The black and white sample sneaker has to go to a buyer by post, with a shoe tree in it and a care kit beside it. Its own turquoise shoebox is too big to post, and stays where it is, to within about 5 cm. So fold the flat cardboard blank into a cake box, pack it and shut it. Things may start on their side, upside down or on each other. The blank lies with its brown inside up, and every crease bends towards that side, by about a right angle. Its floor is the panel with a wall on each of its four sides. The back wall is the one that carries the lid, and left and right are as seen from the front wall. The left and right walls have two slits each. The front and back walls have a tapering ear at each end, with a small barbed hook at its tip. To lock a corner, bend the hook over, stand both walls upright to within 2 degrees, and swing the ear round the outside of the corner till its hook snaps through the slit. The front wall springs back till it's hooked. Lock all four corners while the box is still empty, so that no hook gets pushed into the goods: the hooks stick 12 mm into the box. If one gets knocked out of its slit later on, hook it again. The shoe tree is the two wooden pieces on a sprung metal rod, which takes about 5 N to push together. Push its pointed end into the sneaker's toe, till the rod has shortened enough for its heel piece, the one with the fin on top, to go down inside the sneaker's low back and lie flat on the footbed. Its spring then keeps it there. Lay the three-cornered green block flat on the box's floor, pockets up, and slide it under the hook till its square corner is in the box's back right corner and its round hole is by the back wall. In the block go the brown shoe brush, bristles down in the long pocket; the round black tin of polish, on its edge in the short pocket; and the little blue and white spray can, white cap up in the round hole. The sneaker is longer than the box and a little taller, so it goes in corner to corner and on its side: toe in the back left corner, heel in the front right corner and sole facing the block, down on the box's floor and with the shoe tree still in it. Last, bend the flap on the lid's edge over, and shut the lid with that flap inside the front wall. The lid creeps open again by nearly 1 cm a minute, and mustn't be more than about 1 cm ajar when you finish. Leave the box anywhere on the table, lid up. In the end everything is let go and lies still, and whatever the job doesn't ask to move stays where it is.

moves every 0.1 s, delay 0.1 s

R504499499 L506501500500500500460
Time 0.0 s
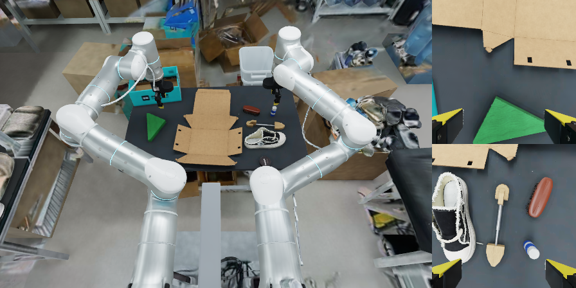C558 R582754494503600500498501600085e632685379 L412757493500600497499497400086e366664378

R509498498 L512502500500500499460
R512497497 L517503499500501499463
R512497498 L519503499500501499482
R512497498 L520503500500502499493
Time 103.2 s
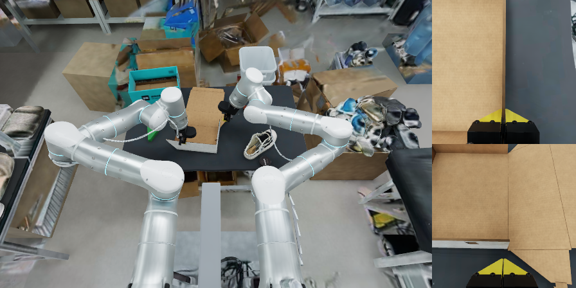C558 R506792482463593505512499599000e626707393 L444794441500600499487499401002e357671362

R503501514500501505500
R504503515500501506500
R504502517500501506500
R505503515500501506500
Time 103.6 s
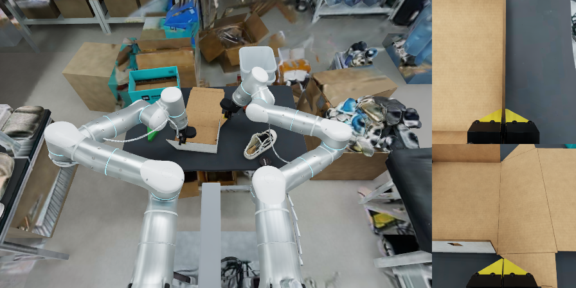C558 R506791488456590505512500599000e627712392 L444794441500600499487499401002e357671362

R504502517500502506500
R504502512500502504500
R504502512500501504500
R502502513501500505500
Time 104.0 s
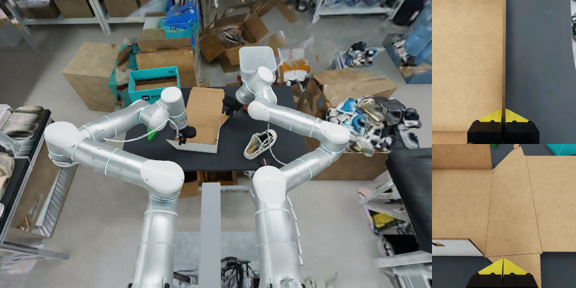C558 R507792493450586506512500599000e627716391 L444794441500600499487499401002e357671362

R504502516501501506500
R504503515500501506500
R505503516500502506500
R504503517500501506500
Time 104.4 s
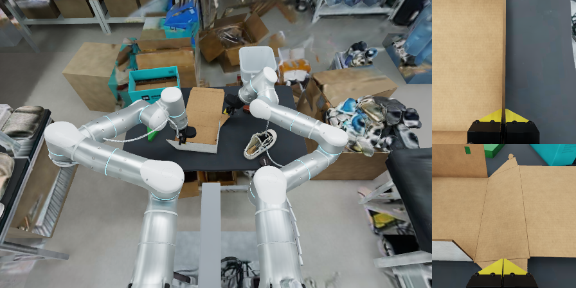C558 R507791498443582507512500599000e626721391 L444794441500600499487499401002e357671362

R503503511500501504500
R504503512500501504500
R501503512500500505500
R504504516500501506500
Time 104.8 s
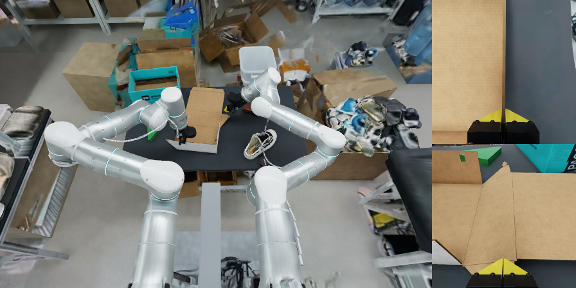C558 R508792503437577508512500599000e625726391 L444794441500600499487499401002e357671362

R504504516500501506500
R503504516500502506500
R503504516500501505500
R502505515500500505500
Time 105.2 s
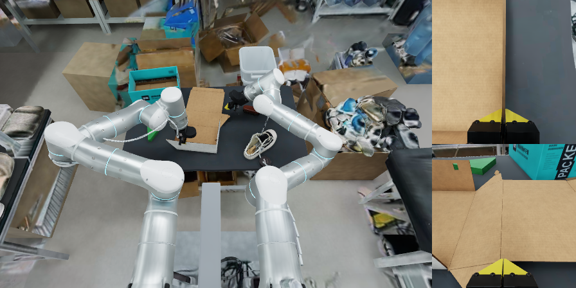C558 R509792509431572509512500599000e623731391 L444794441500600499487499401002e357671362

R503505516500501505500
R503505516500501505500
R503506515500501504500
R503506516500501504500
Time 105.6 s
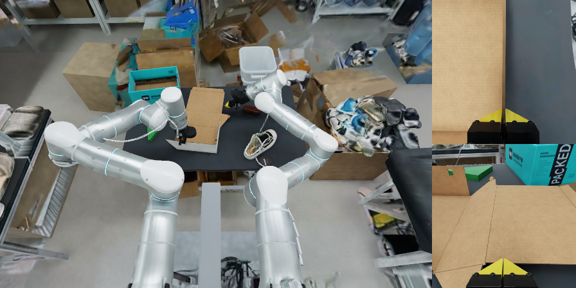C558 R509793515426566509512500599000e620736393 L444794441500600499487499401002e357671362

R502506515500501505500
R503506516500501505500
R503505512500501503500
R503507511499501503500
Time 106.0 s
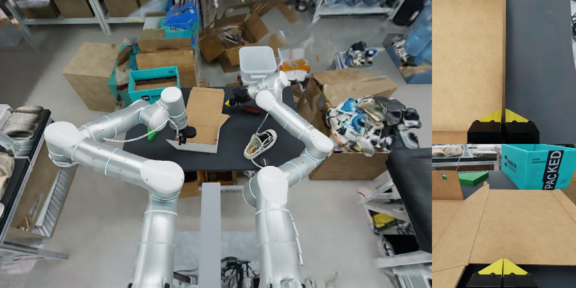C558 R510795521422561510513500599000e616740395 L444794441500600499487499401002e357671362

R501509511500500504500
R502511513500501505500
R503512513500501505500
R503512512499500504500
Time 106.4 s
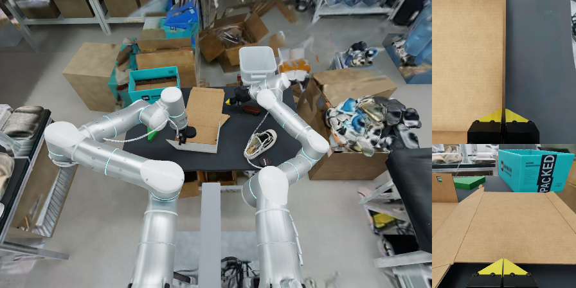C558 R510797525418556511512499599000e613744396 L444794441500600499487499401002e357671362

R502511512499501504500
R500512509
R498515503
R495515501
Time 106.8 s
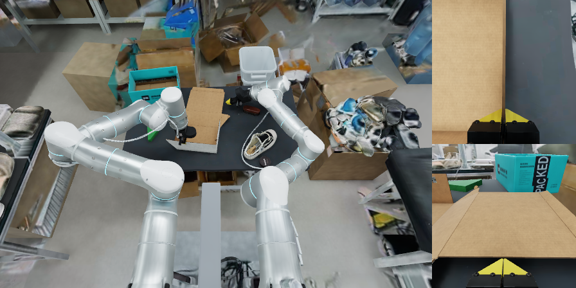C558 R511801529416553511513500599000e609747398 L444794441500600499487499401002e357671362

R495513500
R496512500
R497511501
R497510500
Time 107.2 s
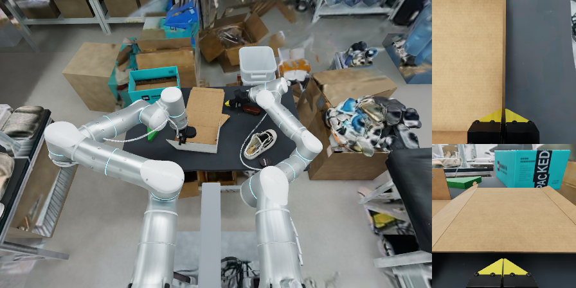C558 R509805529416553511513500599000e608749399 L444794441500600499487499401002e357671362

R495507500
R493504500
R492503501
R492502500
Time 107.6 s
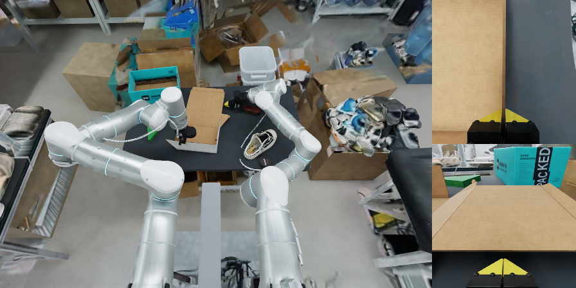C558 R507807529416553511513500599000e606750399 L444794441500600499487499401002e357671362

R494502500
R495502500
R494502500
R494502499
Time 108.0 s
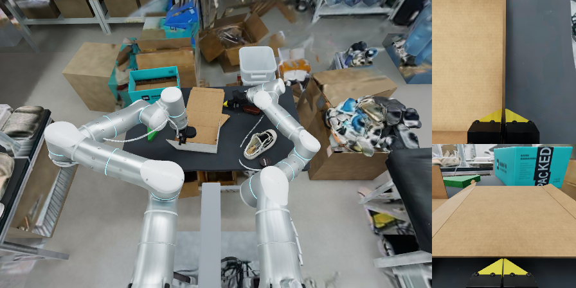C558 R506807530416553511513500599000e606750400 L444794441500600499487499401002e357671362

R495502499
R495502499
R494501499
R494501499
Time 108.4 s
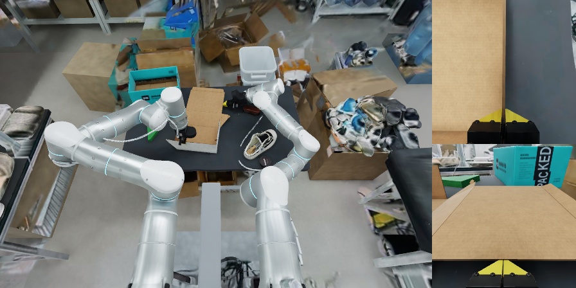C558 R505807530416553511513501599000e605750400 L444794441500600499487499401002e357671362

R494501499
R493502499
R493502499
R494501499
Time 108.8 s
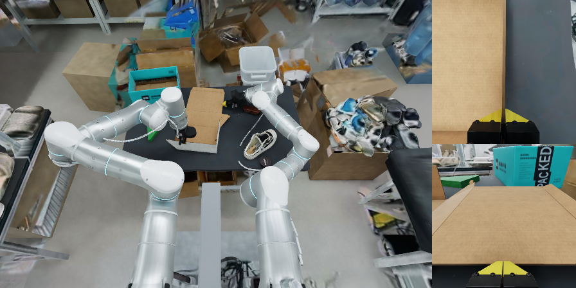C558 R503807530416553511513501599000e605750401 L444794441500600499487499401002e357671362

R494501499
R494500499
R495500499
R496500499
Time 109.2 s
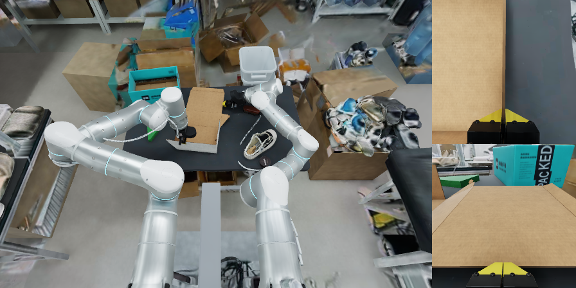C558 R503808530416553511514501599000e604750401 L444794441500600499487499401002e357671362

R496500499
R496500499
R497500499
R497500499
R498500499
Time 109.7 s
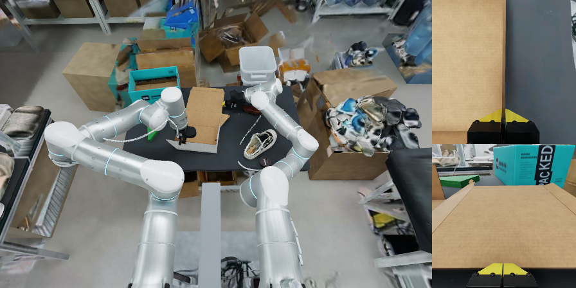C558 R502808530416553511513501599000e604750401 L444794441500600499487499401002e357671362

hold
hold
R500494499
R500488498 L500501500
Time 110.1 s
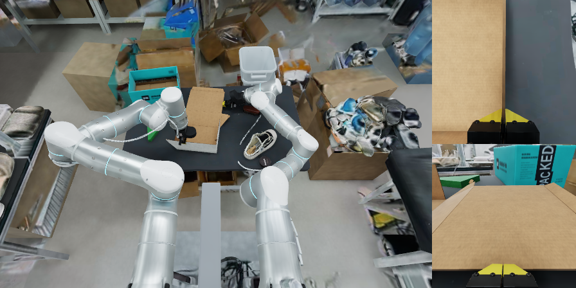C558 R501807530416553511513501599000e604750401 L444794441500600499487499401002e357671362

R500484497
R500486498
R500487497 L500502500
R501485496 L500502500
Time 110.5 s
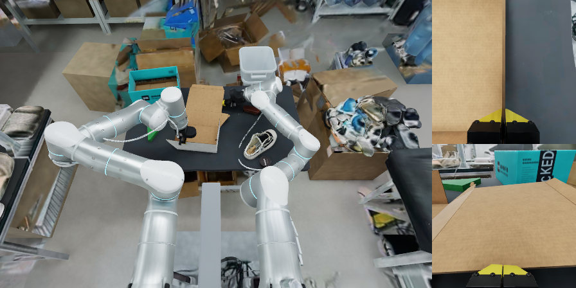C558 R501803529416553511513501599000e606749400 L444794442500600499487499401003e357671362

R501483495
R500482495
R500483494 L500502500
R500483494
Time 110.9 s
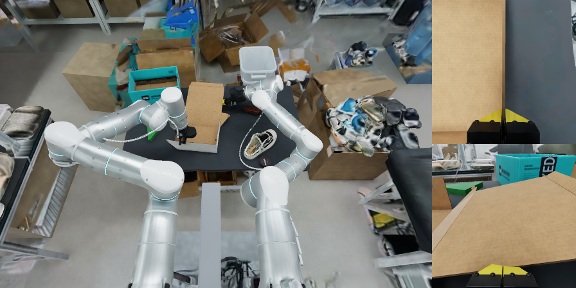C558 R501798526416553511513501599000e608747399 L444794441500600499487499401003e357671362

R500483494
R500483494 L499502500
R500483494 L499502500
R500483493 L499502499
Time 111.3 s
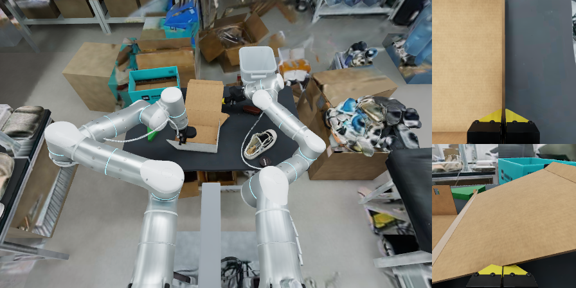C558 R500793524416553510513501599000e611746397 L444794442500600499487499401003e357671363

R500484492 L499502499
R500484491 L499502499
R500484491 L499502499
R500484491 L499502499
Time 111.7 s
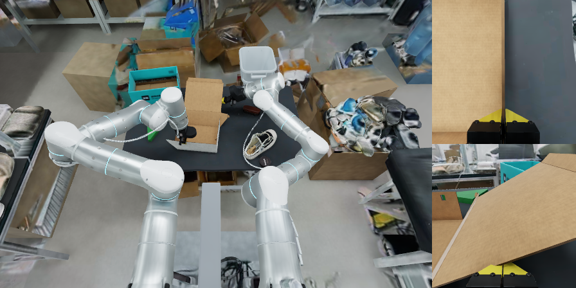C558 R500788520416553510513501599000e613745395 L444794442500600499487499401003e357671363

R500488495 L499502499
R500489494 L499502499
R500489491 L499502499
R500487488 L499502499
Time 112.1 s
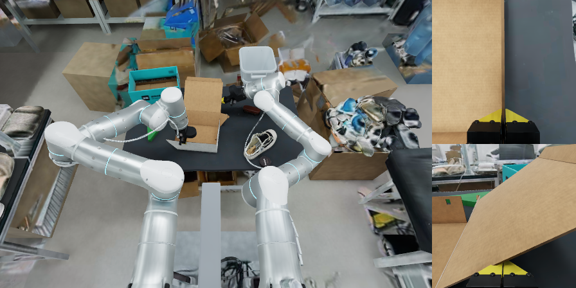C558 R500785517416553511513501599000e615744393 L444794442500600499487499401003e357671363

R499488487 L499502499
R499488487 L499502499
R499491491 L499502499
R499491490 L499502499
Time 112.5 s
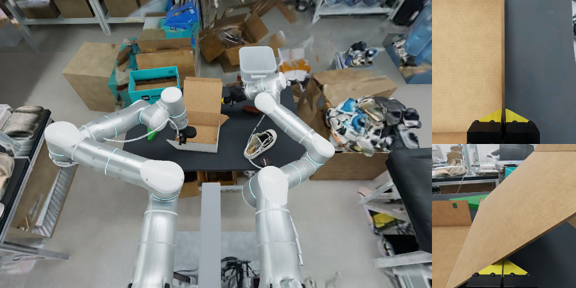C558 R499781513416553511513501599000e618743390 L444794442500600499487499401003e357671363

R499491488 L499502499
R498490486 L499502499
R498491486 L499502499
R498491486 L499502499
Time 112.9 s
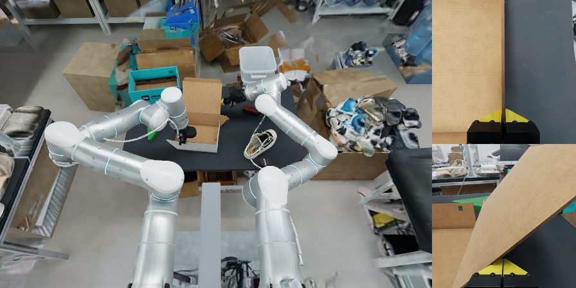C558 R499779509416553511514501599000e620743387 L444794442500600499487499401003e357671363

R499493491 L499502499
R499494491 L499502499
R499495491 L499502499
R499494490 L499502499
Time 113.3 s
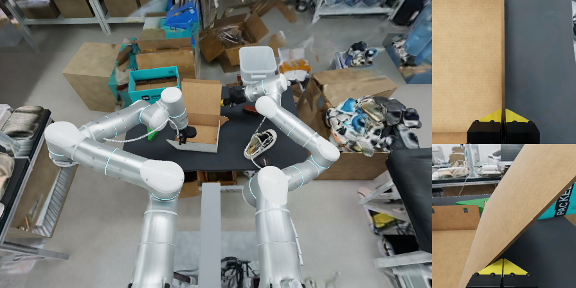C558 R498777505416553511513501599000e622742385 L444794442500600499487499401003e357671363

R499495490 L499502499
R499495491 L499502499
R499496492 L499502499
R499496493 L499502499
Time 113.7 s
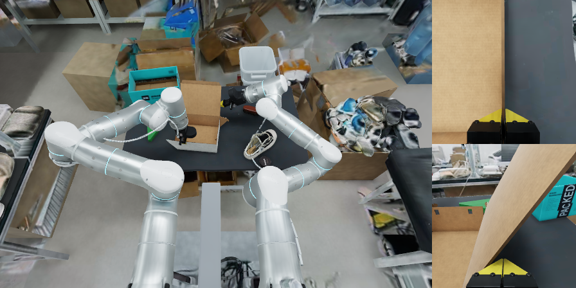C558 R498776502416553511513501599000e624742383 L444794442500600499487499401003e357671363

R499497495 L499502499
R500497496 L499502499
R500497495 L499502499
R499497494 L499502499
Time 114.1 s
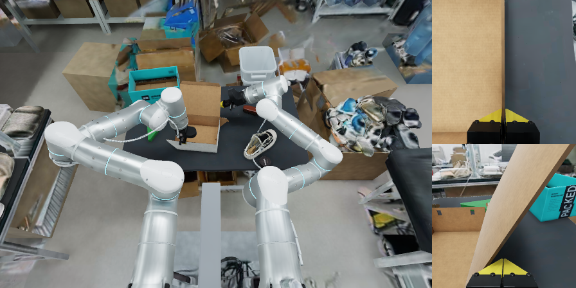C558 R498776500416553511513501599000e624742382 L444794442500600499487499401003e357671363

R499497495 L499502499
R499498495 L499502499
R500498495 L499502499
R500498496 L499502499
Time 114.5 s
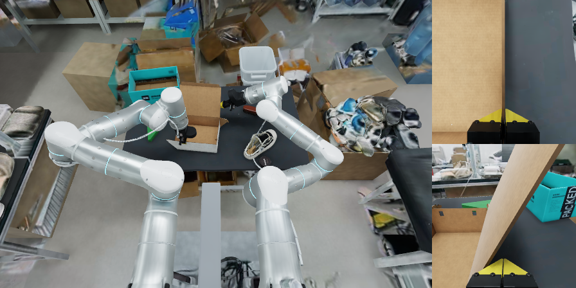C558 R497775499416553511513501599000e625742381 L444794442500600499487499401003e357671363

R500499496 L499502499
R500499496 L499502499
R500499496 L499502499
R500499496 L499502499
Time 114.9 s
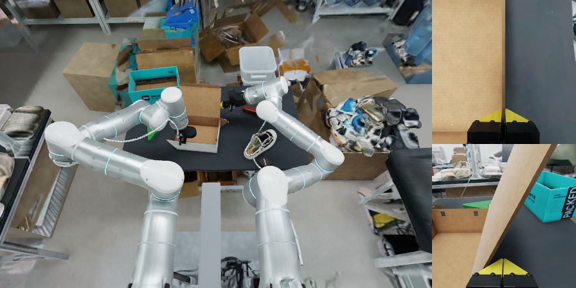C558 R497775498416553511513501599000e625742380 L445794442500600499487499401003e357671363

R499499496 L499502499
R499499496 L499502499
R499499495 L499502499
R499499495 L499502499
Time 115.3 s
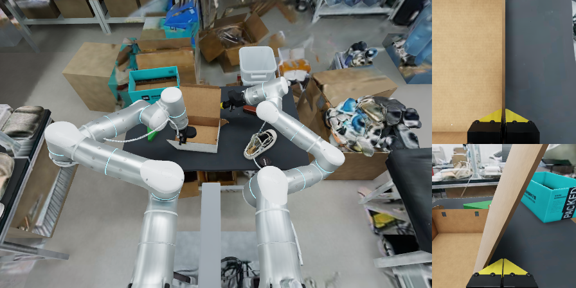C558 R497774497416553511514501599000e626742379 L445794442500600499487499401003e357671363

R500500496 L499502499
R500500497 L499502499
R500500497 L499502499
R499500498 L499502499
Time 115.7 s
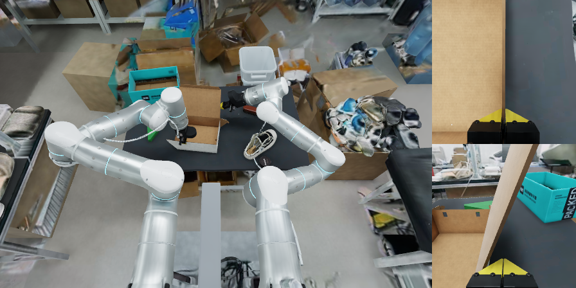C558 R497774496416553511514501599000e626742379 L445794442500600499487499401003e357671363

R499500498 L499502499
L499502499
L499502499
L499502499
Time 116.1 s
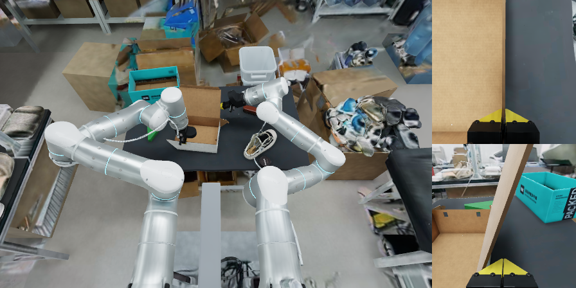C558 R497774496416553511513500599000e626742378 L445794442500600499487499401003e357671363

L499502499
L499502499
L499502499
L499502499
L499502499
L499502499
R506501500 L499502499
R512501499 L499502499
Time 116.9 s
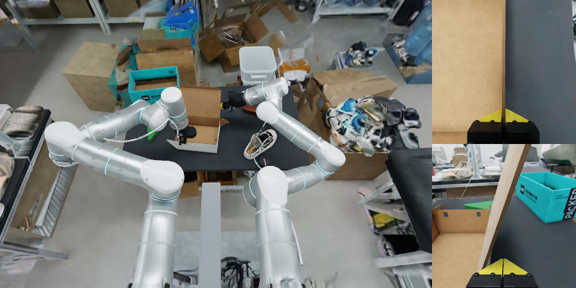C558 R497774495416553511513501599000e626742378 L445794442500600499487499401002e357671363

R517500501 L499502499
R520499504 L499502499
R521499505 L499502499
R522499506 L499502499
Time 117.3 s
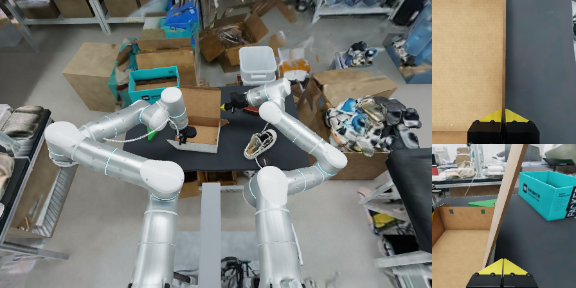C558 R500775493416553509512501599000e627742376 L445794442500600499487499401002e357671363

R520499507 L499502499
R518502505501503492500 L499502499
R517505501501505484500 L499502499
R510505494502504481500 L499502499
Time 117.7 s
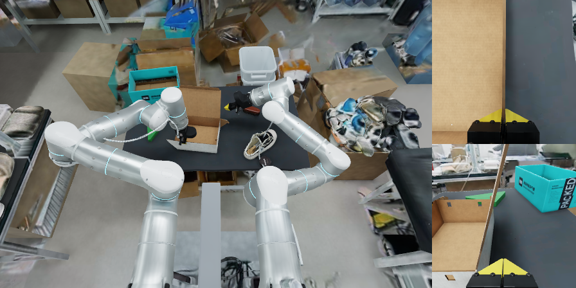C558 R509776495420559512516500599000e630737374 L445794442500600499487499401002e357671363

R503508489502502481500 L499502499
R503510488502503481500 L499502499
R504510489502504481500 L499502499
R504510488502503481500 L499502499
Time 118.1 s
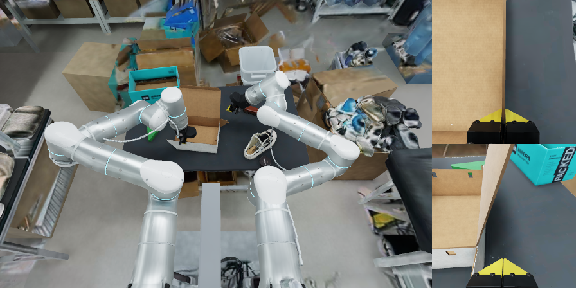C558 R512779492441578519522493597000e634721377 L445794442500600499487499401002e357671363

R504510489502503481500 L499502499
R505509490503503481500 L499502499
R504509490503503481500 L499502499
R504509490503504481500 L499502499
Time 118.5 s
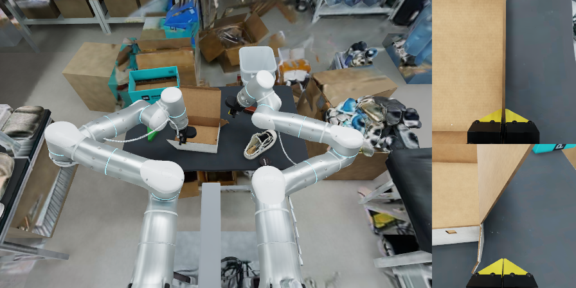C558 R515782488462589524526485595000e634707381 L445794442500600499487499401002e357671363

R503507491503503481500 L499502499
R502506493503503482500 L499502499
R501505495504504482500 L499502499
R499506497504502486500 L499502499
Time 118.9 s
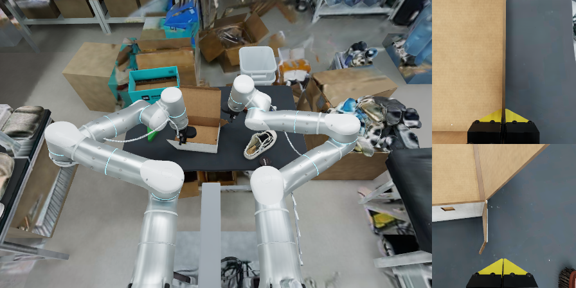C558 R519787484494595529529474592000e628694390 L445794442500600499487499401002e357671363

R496506497503500491500 L499502499
R501507499502501493500 L499502499
R502506500502501494500 L499502499
R500506501501500497500 L499502499
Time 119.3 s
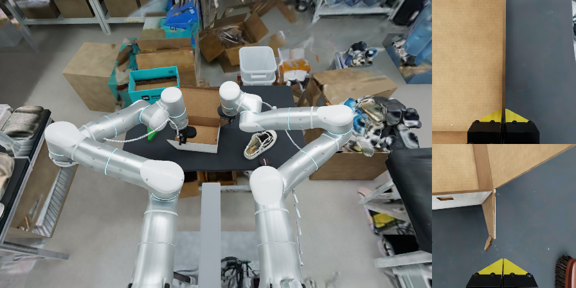C558 R519790482507594532527467591000e622688396 L445794442500600499487499401002e357671363

R499507501 L499502499
R501507503 L499502499
R501506504 L499502499
R501505504 L499502499
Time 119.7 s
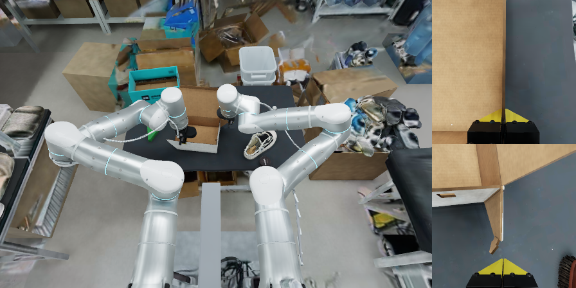C558 R519793481510594533525466591000e621688398 L445794442500600499487499401002e357671363

R501505504 L499502499
R502504504 L499502499
R502503504 L499502499
R501503505 L499502499
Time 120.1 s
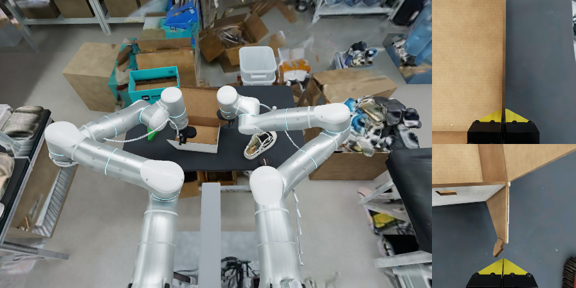C558 R519795481510594532525466591000e621688399 L445794442500600499487499401002e357671363

R501502505 L499502499
R501502505 L499502499
R501502505 L499502499
R501502505 L499502499
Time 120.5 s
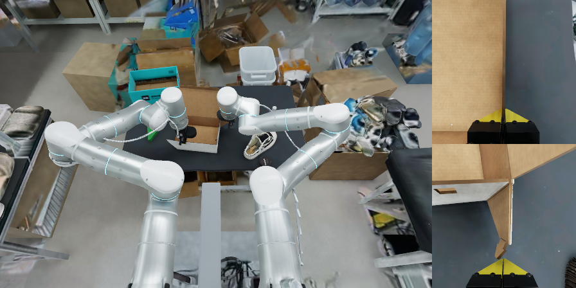C558 R519797481510594532525466591000e620689399 L445794442500600499487499401002e357671363

R501502505 L499502499
R501502506 L499502499
R501502506 L499502499
R502502505 L499502499
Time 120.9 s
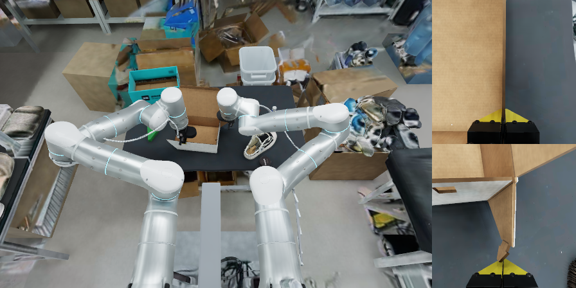C558 R519798481510594532525466591000e620689399 L445794442500600499487499401002e357671363

R502501505 L499502499
R501501505 L499502499
R501501505 L499502499
R501500505 L499502499
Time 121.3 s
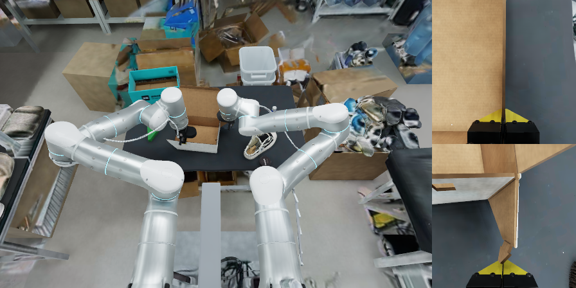C558 R519799481510594532525466591000e620689399 L445794442500600499487499401002e357671363

R501499505 L499502499
R501498506 L499502499
R501498506 L499502499
R501499504 L499502499
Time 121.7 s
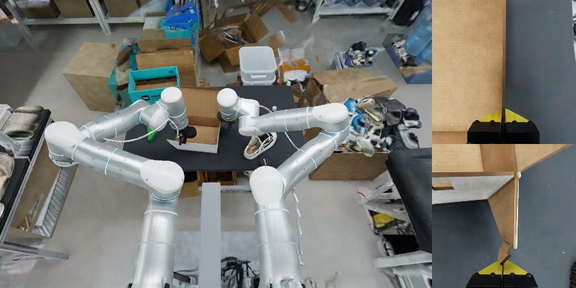C558 R519799481510594533526466590000e620690400 L445794442500600499487499401002e357671363

R500499502 L499502499
L499502499
L499502499
L499502499
L499502499
L499502499
L499502499
L499502499
R498500501500502500500 L499502499
R495500501500505500500 L499502499
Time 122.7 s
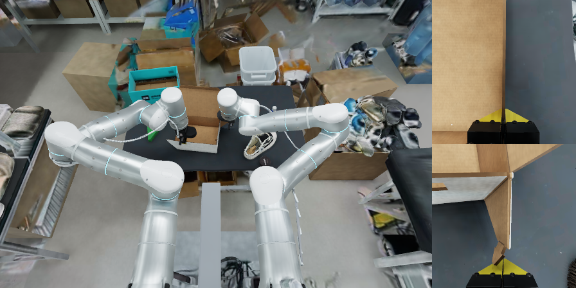C558 R520799482510594533526466590000e620690400 L445794442500600499487499401002e357671363

R493499501500505500500 L499502499
R492498502500503500500 L499502499
R494498501500503500500 L499502499
R495499500501504500500 L499502499
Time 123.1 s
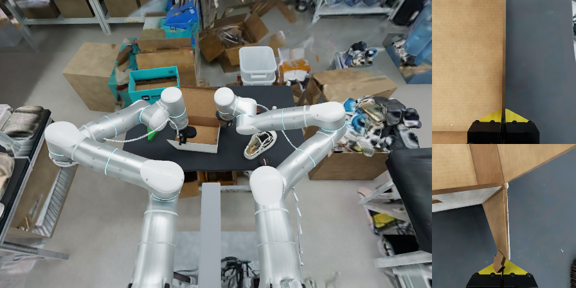C558 R518799482512594532532466588000e618690402 L445794442500600499487499401002e357671363

R494499500501503500500 L499502499
R495499499500502500500 L499502499
R495498500500503501500 L499502499
R496498500 L499502499
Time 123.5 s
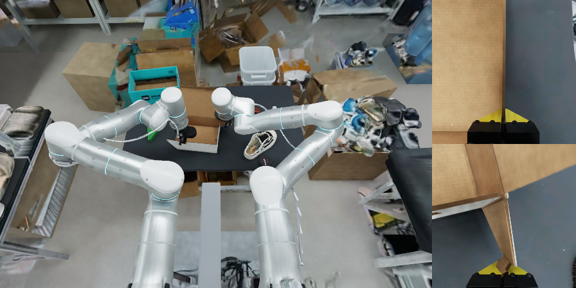C558 R516799482514594532537466586000e616691404 L445794442500600499487499401002e357671363

R496499500500502500500 L499502499
R497499500500503500500 L499502499
R495499500500503500500 L499502499
R496499500500503500500 L499502499
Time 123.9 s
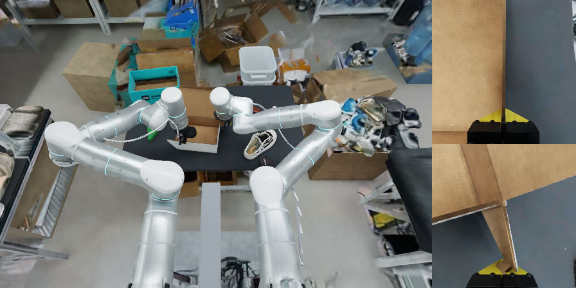C558 R515799482515594531540466585000e615691405 L445794442500600499487499401002e357671363

R495499500 L499502499
R496499501 L499502499
R496499501 L499502499
R497499501 L499502499
